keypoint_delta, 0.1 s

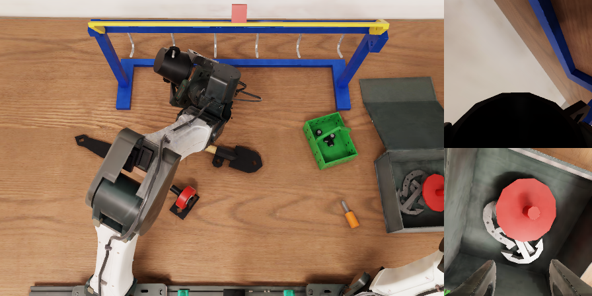R 515 757 206, 0 100 1, 36 0 -93, 40. L -88 779 478, -45 35 82, -49 67 -55, 86. Camera 898, 0 94 34, 100 0 0

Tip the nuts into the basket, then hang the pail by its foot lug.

R500500500498500504502500496 L500500500518476521482524481
